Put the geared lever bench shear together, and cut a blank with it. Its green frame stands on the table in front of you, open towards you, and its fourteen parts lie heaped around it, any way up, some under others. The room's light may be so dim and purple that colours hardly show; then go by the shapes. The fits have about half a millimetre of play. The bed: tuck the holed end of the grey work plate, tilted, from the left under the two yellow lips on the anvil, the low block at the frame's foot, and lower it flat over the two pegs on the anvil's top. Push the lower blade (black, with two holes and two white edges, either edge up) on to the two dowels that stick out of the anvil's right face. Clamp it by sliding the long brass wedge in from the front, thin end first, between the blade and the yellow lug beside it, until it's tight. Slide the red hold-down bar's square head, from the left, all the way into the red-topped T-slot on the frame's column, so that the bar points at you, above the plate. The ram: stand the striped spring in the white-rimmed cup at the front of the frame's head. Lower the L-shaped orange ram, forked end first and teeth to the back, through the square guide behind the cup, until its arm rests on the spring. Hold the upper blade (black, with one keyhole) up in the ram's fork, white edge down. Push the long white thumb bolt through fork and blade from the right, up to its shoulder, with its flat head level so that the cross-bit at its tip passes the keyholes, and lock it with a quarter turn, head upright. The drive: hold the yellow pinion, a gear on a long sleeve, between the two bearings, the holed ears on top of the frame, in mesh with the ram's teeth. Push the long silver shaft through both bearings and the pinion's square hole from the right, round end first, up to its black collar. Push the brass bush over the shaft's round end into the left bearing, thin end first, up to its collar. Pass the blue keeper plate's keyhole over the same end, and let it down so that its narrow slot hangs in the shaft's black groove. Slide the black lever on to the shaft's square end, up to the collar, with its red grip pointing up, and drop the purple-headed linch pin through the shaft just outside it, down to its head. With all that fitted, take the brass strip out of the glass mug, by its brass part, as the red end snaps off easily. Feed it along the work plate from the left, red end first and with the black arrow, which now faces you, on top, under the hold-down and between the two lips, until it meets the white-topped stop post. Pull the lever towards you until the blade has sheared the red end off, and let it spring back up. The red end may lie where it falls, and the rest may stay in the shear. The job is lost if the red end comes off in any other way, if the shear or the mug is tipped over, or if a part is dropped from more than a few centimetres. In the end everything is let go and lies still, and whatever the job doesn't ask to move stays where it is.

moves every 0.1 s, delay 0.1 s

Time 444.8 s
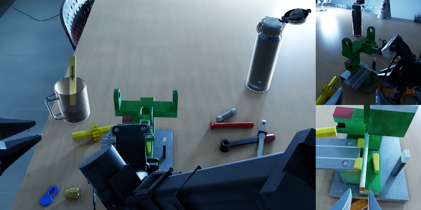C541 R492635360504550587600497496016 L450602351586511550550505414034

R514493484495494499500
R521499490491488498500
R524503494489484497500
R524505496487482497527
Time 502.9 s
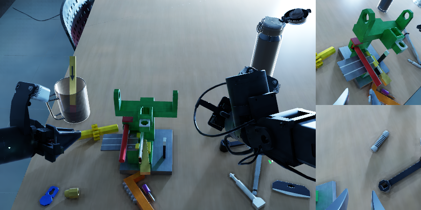C541 R540623379502562578587538468023 L462612359569537562572470438021

R509518526492516506500 L486490491515509501500
R509516519493513504500 L489492493512508501500
R509518518493514504500 L489491492514508501500
R508518524492516505500 L487491490515509501500
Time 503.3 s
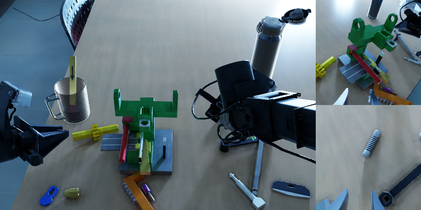C541 R541628387508568573579540454023 L459609357574529560566479428021

R507517519493514504500 L489491492513508501500
R507517513493512503500 L491492493511507501500
R506513514494512503500 L491494493510506501500
R505513514495511503500 L491494493510506500500
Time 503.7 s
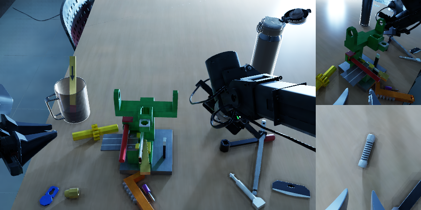C541 R542634396514575565567541438023 L454605354580519556558492419021

R506512510495510502500 L492495494509505500500
R506508506496507501500 L495497496506504500500
R506506504497506500500 L496499496504503501500
R505506504497506500500 L496499497504502501500
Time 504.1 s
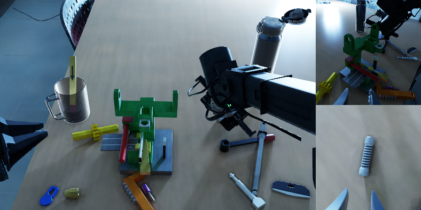C541 R542637400517578560561540432023 L452603352584514553553500415021

R505506504497506500500 L495500497503502500500
R505506503497506500500 L496499497503502500500
R505505504497505500500 L496499497503502500500
R505505504497505500500 L496500498503501500500
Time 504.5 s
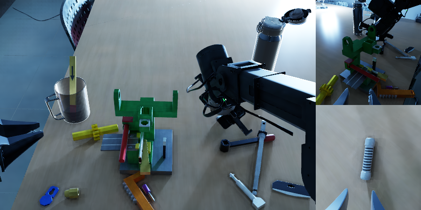C541 R541639402518580558557539428023 L451602351585512551551503414021

R505505501498504500500 L497501499
R505503499498503499500 L498502499
R505501499 L498502500
R505501498 L499502500
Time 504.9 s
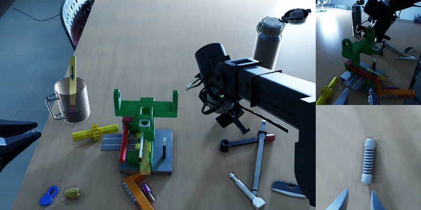C541 R541640403519581556555539426023 L451602351586511550550505413021

R505501497 L499503500
R505501498 L499503500
R505501498 L499502500
R503501499
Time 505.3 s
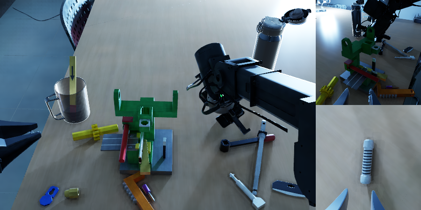C541 R542640403520581555554538425023 L450602351586511550550505414021

R502500499
hold
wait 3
R502507504501501500500
R503513508
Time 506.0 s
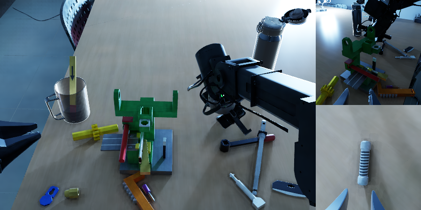C541 R543640403521581555554537425023 L450602351586511551550505414021

R503513509
R502512508
R501507509501501501500
R500507509
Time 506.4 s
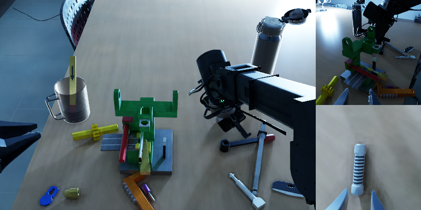C541 R544645404522581554553537424023 L450602351586511551550505414021

R500507507
R500506507
R500505508
R499505508
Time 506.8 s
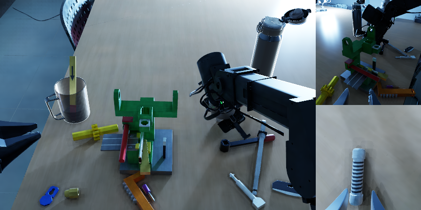C541 R545648407522581554552537423023 L450602351586511551550505414021

R499505507
R499503505501499500477
R498500503501499500477
R498502501500499500490
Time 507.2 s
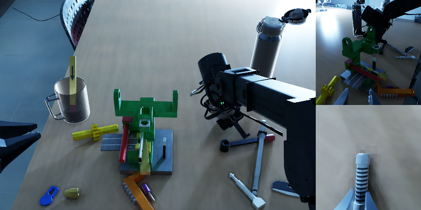C541 R545649408522580555552538424010 L450602351586511551550505414021

R499502500500499500490
R499502500500499500490
R499502500
R499502500
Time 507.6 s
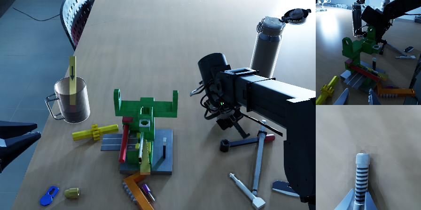C541 R545649408522580556552538424010 L450602351586511551550505414021

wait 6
R499501500499500500518
R499501500499500501518
R499501499499500500514
R501498499
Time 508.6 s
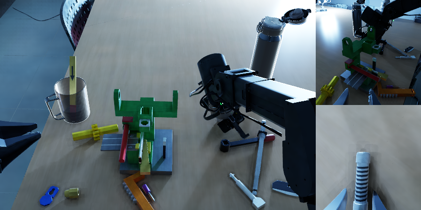C541 R545649409521580555553538424026 L450602351586511551550505414021

hold
hold
hold
R498489492
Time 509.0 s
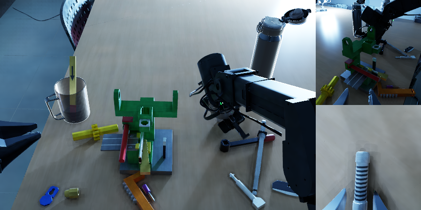C541 R545649408522581555553538424026 L450602351586511551550505414021

R495479485
R492471483
R492467486503500501500
R497478492503501500500
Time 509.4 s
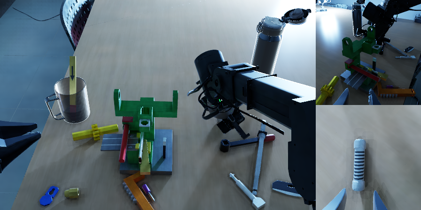C541 R542642402521582554554536424027 L450602351586511551550505414021

R500489498
R501495502
R501495502
R501495503
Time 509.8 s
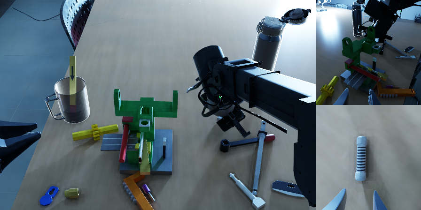C541 R542641401522582554553536423027 L450602351586511551550505414021

R501495503
R500495503
R500496502
R499496502
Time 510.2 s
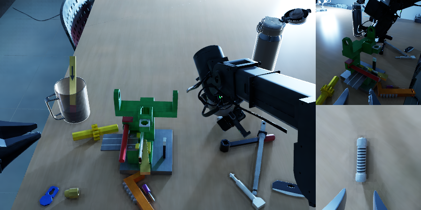C541 R542640401522581554553537423027 L450602351586511551550505414021

R499497501
hold
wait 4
R500508504500498500500
R500515506
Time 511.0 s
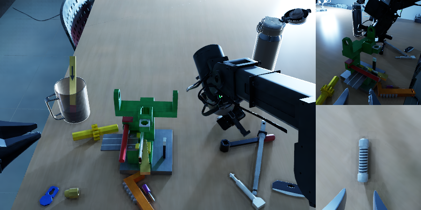C541 R542640402522580555553538424027 L450602351586511551550505414021

R500517505500497500500
R501521504498497500500
R500519505498498500500
R500517505
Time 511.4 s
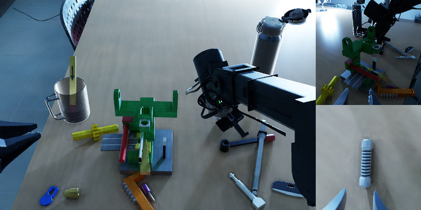C541 R542644404521580557554539426027 L450602351586511551550505414021

R501514504
R501512505
R501512505
R501513504
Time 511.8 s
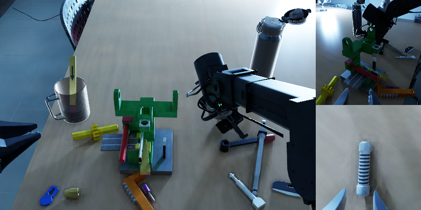C541 R543647406522580557554538425027 L450602351586511551550505414021

R501512503
R500510502499498501473
R500507501499498501473
R499507500498498501486
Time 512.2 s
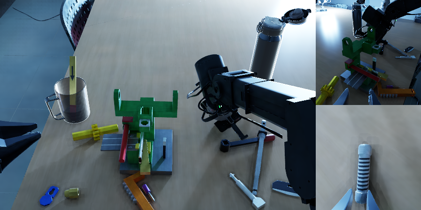C541 R543648407521579557554539426010 L450602351586511551550505414021

R500507499498499500490
R500507498498499500490
R500507498498499500490
R500507498
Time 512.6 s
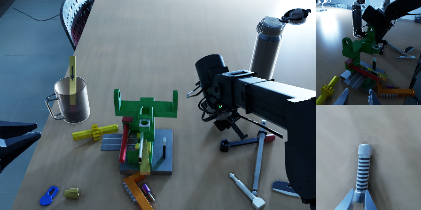C541 R543648407521579557555539426010 L450602351586511551550505414021

R500506499
R499506498
R499505498
R499505498
R499505498
R499505498
R499505498
R499505498498499500519
R500505498498499500519
R500504497498500500515
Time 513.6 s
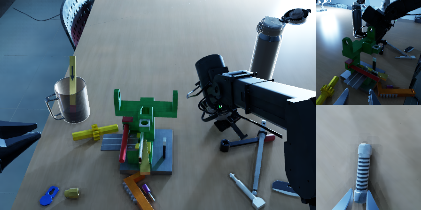C541 R542649408519580557556539427026 L450602351586511551550505414021

R502500497
R502500497
R502501497
R502501498
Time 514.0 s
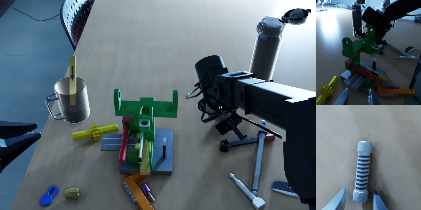C541 R542649407519580557556539426027 L450602351586511551550505414021

R499490491
R496480484
R493473482
R490465488504500501500
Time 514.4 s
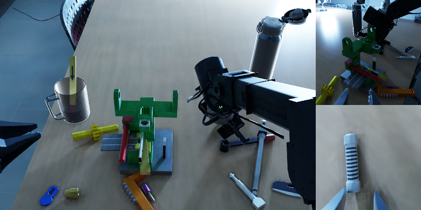C541 R542648400521583551556533424028 L450602351586511551550505414021

R494470498506500501500
R497479505506501501500
R499487507506501501500
R499488508506501500500
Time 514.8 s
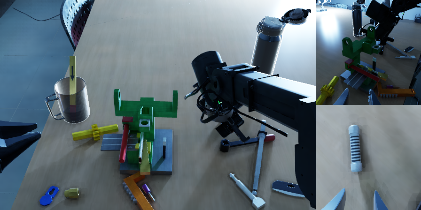C541 R541644398520583552556533424028 L450602351586511551550505414021

R499486509506501500500
R498484510507500501500
R497487508506500501500
R498492505503500501500
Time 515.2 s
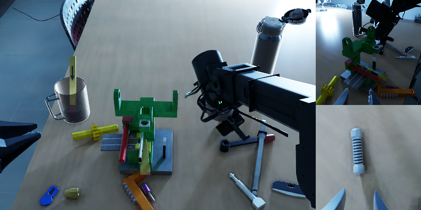C541 R541641399520581554556536425028 L450602351586511551550505414021

R499498502
hold
R500502499
R500502499
